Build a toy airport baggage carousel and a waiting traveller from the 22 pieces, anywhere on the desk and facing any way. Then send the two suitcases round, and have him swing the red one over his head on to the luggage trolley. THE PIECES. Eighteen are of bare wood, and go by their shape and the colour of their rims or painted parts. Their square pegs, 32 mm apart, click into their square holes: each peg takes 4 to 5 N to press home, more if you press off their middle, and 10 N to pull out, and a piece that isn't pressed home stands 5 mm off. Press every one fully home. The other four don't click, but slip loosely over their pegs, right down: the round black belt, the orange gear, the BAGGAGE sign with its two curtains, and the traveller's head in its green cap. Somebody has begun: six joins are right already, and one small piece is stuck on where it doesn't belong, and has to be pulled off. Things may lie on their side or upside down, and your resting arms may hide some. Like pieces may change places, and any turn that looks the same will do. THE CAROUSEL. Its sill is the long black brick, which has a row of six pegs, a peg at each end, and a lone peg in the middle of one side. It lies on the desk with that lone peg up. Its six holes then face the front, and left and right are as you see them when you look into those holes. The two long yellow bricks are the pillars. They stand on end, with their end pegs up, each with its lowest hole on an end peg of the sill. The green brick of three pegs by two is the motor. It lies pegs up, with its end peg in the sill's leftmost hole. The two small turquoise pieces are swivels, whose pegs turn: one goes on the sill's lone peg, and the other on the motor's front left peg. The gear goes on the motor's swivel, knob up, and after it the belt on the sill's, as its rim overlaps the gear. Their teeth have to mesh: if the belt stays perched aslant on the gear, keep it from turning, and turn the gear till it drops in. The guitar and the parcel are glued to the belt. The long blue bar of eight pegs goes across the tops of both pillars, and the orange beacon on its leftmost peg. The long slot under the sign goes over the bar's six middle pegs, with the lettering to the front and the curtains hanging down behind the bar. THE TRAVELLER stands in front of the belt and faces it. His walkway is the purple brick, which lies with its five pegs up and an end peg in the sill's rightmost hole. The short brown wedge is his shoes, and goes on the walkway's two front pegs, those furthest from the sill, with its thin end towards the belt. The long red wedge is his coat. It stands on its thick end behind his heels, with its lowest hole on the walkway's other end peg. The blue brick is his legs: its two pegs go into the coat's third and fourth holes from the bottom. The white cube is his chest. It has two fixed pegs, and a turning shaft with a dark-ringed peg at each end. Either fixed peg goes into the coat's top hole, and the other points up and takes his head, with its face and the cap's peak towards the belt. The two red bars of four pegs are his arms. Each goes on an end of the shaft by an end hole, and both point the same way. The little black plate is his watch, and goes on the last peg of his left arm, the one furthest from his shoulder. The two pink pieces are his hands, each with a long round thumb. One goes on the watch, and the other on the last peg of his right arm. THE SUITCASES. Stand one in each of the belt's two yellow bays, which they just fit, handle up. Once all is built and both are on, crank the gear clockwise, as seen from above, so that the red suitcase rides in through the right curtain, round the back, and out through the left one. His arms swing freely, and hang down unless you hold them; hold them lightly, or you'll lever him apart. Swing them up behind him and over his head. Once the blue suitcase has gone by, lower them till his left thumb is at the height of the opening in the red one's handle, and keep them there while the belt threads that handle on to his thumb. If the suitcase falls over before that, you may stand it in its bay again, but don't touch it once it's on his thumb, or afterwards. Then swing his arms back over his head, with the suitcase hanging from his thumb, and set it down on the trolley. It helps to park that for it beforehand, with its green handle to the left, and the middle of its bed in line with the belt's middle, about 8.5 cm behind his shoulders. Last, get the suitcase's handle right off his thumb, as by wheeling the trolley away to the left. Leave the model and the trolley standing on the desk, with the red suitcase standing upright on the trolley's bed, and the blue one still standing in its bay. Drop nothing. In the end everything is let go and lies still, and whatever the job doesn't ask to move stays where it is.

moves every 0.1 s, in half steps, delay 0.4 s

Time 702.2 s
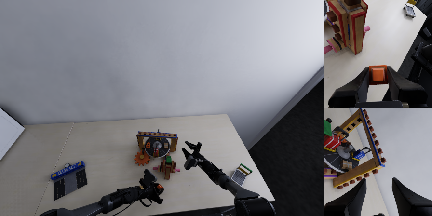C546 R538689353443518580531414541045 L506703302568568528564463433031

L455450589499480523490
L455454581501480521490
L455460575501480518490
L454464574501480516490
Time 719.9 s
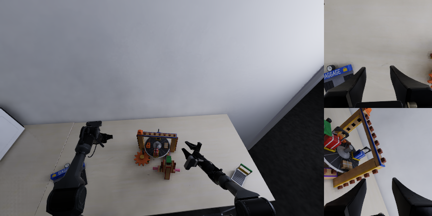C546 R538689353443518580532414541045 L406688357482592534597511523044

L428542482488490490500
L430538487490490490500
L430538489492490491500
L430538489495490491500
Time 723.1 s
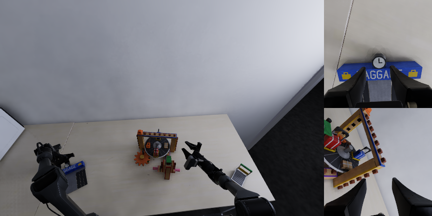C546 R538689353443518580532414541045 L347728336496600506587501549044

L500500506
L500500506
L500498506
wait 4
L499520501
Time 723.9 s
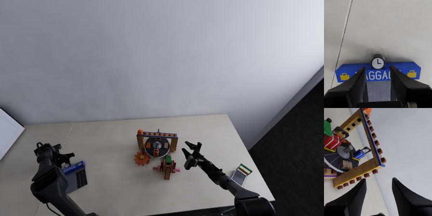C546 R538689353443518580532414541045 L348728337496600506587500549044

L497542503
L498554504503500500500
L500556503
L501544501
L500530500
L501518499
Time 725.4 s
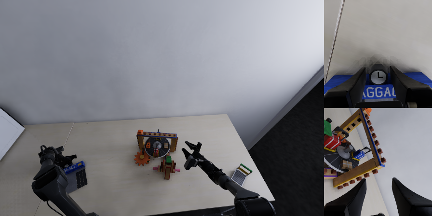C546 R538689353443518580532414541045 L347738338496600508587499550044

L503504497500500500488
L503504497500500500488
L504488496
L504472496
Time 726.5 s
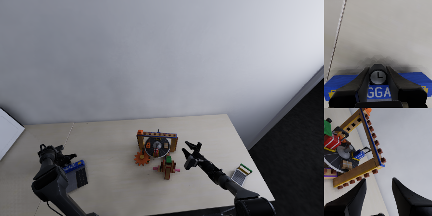C546 R538689353443518580532414541045 L348733342496599511588498548030

L543448586527518511490
L529456563520512509490
L532456563520514509490
L538452566522514509490
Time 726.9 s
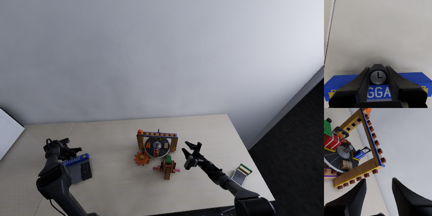C546 R538689353443518580532414541045 L355728354495597522592496539030

L546444578527516511490
L535452560522512509490
L539452559521512508490
L543448561521514508490
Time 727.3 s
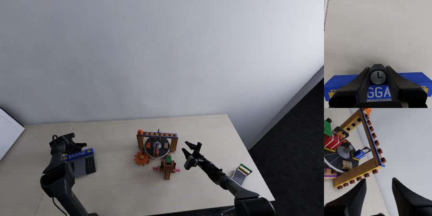C546 R538689353443518580532414541045 L361725363494595530595496532030

L552442569525516509490
L539448556521512508490
L542446556524512508490
L546442558524512508490
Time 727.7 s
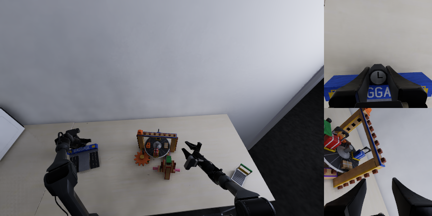C546 R538689353443518580532414541045 L367721371494592539597496525030

L556436565527514508490
L545446551521510505490
L547444549522512506490
L552438552525512506490
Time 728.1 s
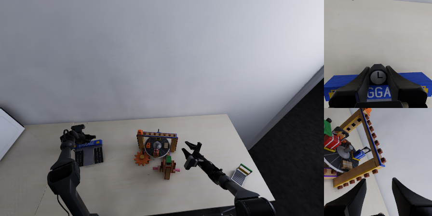C546 R538689353443518580532414541045 L374717380495588548598496519030

L562430560527514508490
L548442545522510506490
L551440543522510506490
L555436544525510506490
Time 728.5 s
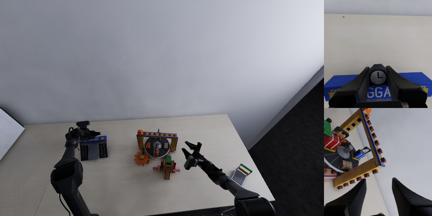C546 R538689353443518580532414541045 L381712387497583556599496512030

L566430550528512506490
L553442538523510503490
L556442536523510503490
L560436537524510502490
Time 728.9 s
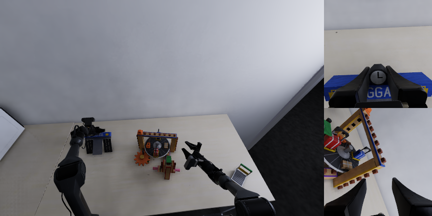C546 R538689353443518580532414541045 L389707393498578563600497506030

L570428542528512504490
L556436533523510503490
L557434531524508502490
L561430530527510502490
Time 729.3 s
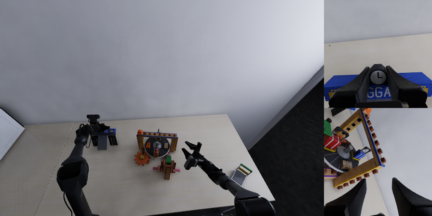C546 R538689353443518580532414541045 L398702399502572569600497500030

L574422535530510502490
L557434526524508502490
L559434522524508502490
L563430520525508501490
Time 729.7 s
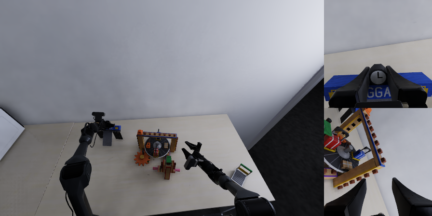C546 R538689353443518580532414541045 L407697403506566575600498495030

L574422523528510501490
L558436517523506501490
L560436515523506501490
L565430513525506501490
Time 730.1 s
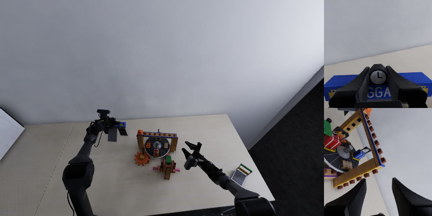C546 R538689353443518580532414541045 L417691407509558581599499489030

L576422514530506499490
L558434509524504499490
L559438505521502499490
L565436502521502499490
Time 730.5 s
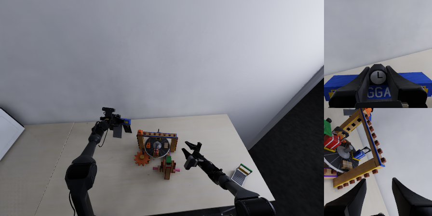C546 R538689353443518580532414541045 L427686410513550585599499485030

L575430501526502498490
L559440499521502499490
L558440495521502499490
L564438492523502498490
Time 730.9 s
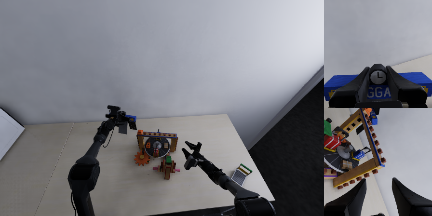C546 R538689353443518580532414541045 L437680412516542589598500483030

L572432489527500497490
L557440490521502496490
L558440486521502496490
L564438481523502495490
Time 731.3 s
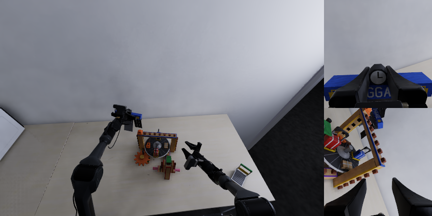C546 R538689353443518580532414541045 L447674412518534592598501481030

L569430479527500494490
L556438480523502495490
L557440476523502498490
L562438472524500496490
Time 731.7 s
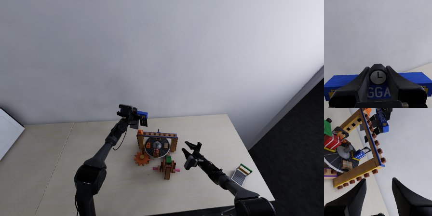C546 R538689353443518580532414541045 L458669411519526595598501480030

L567432467527500497490
L553440472523500495490
L552444465520498495490
L555446456521494494490
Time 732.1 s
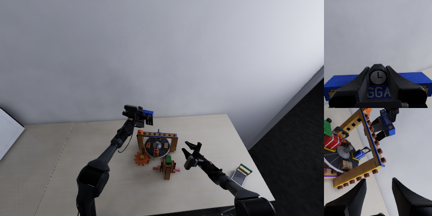C546 R538689353443518580532414541045 L468665408520517596598501479030

L559444449521490494490
L546450459517494495490
L542458452516492496490
L543464443514488495490
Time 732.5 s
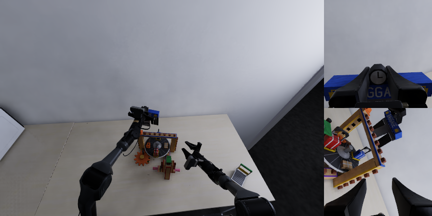C546 R538689353443518580532414541045 L478660404520509597598500479030

L544466433516484493490
L537466446513490496490
L533474442513490496490
L530482433511488498490
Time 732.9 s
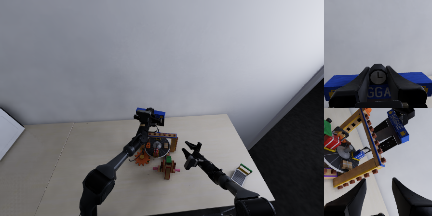C546 R538689353443518580532414541045 L486657397517502599599500483030

L528486424513484496490
L526510431511490498490
L516528447510494499490
L504534463509496497490
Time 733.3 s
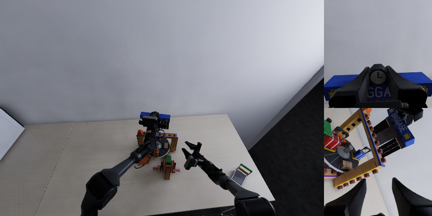C546 R538689353443518580532414541045 L493657388510498599599499489030

L502514479509498497490
L503510486510500499490
L509510486510502499490
L509512486508504500490
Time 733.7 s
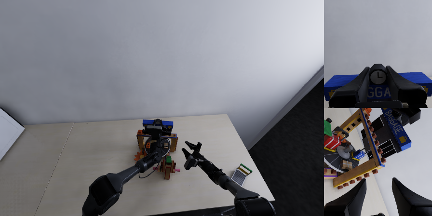C546 R538689353443518580532414541045 L497664379505497600600499494030

L509510486508504500490
L509502489508504500490
L509498489508502500490
L509496489508502500490
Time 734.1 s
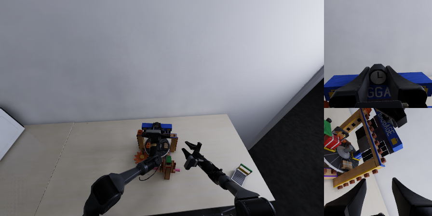C546 R538689353443518580532414541045 L495669378504496600600498496030

L509498489508502500490
L510498490508504500490
L510494490507504502490
L510492490506504500490
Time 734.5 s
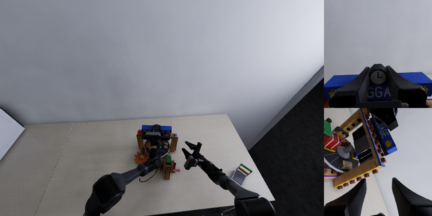C546 R538689353443518580532414541045 L495673377504496600600498496030

L512492492
L510490493
L510490493
L510490493
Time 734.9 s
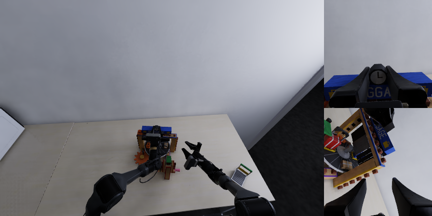C546 R538689353443518580532414541045 L495674377504495600600499496030

L510490493
L510490493
L510492493
L506492495
L503492497
L499492499
L499492499
L499492499
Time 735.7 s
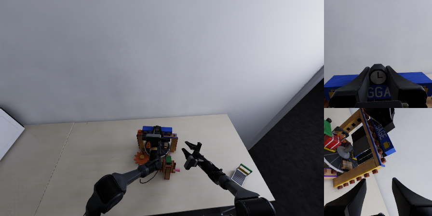C546 R538689353443518580532414541045 L497674376506494600600498494030

L499492499
L500492500
L500492500
L500494500
L500494500
L500494500
L500494500
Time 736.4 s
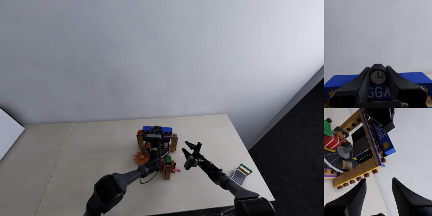C546 R538689353443518580532414541045 L496674376506494600600498494030

L500494500
L500496500
L500496500
L500496500
hold
L500500494
L499504490501500499490
L500506489
L499506493
L499502496
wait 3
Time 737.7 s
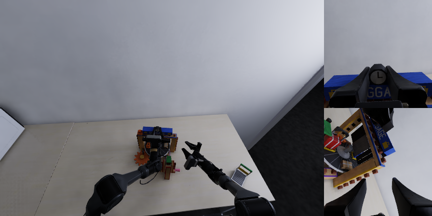C546 R538689353443518580532414541045 L497674375506492600600499494030

L496506498
L494510500
L494508500
L496504501
L496504501
L497502503
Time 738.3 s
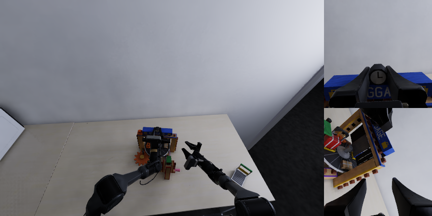C546 R538689353443518580532414541045 L496675374506493600600498494030

L497502503
L497502503
L497502503
L497502503
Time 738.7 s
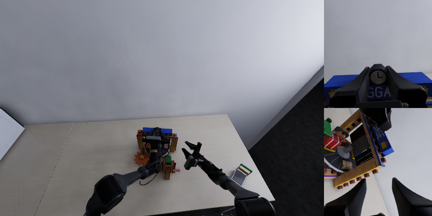C546 R538689353443518580532414541045 L496675374506492600600498494030

L497502503
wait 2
L500506500
L500508500
L501512499
L501518499
L501522499
L500524500
L500524500
L500522500
L500518500
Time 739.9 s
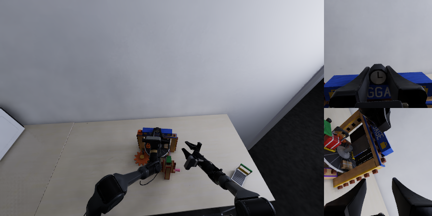C546 R538689353443518580532414541045 L496675374506491599600498494030

L499512499
L499510499
L499510499
L500510500
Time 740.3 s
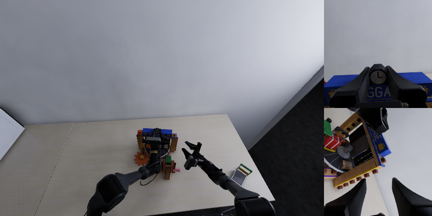C546 R538689353443518580532414541045 L496677374506491599600498494030

L500510500
L499508499
L499508499
L500508500
L500508500
L499508499
L499508499
L500508500
L500508500
L500508500
L500508500
L500508500
L500508500
L500508500
L500508500
L500506500
L500506500
L500506500
L500506500
L500506500497502500518
L500506500497502500518
L500504500497502500512
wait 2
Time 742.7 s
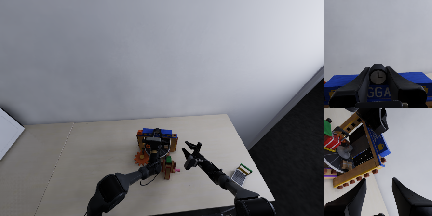C546 R538689353443518580532414541045 L496678374506491599600498494034

hold
R513502505499506501540 L502502487
R524504511496512501540 L501502475
R545508518489520500525 L500502453
R560512523484526498506 L499496438499504499500
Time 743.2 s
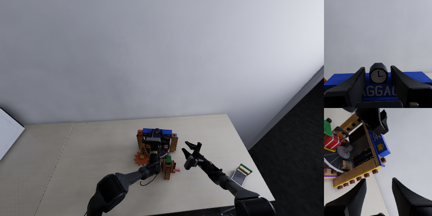C546 R538689353443518580532414541045 L496678374506492599600497494046

R578514525482534498500 L497480459493512498500
R588512524480538499500 L496464484487522498500
R569506518484530501500 L499466501490520498500
R570508513486532502500 L498466504487524504500
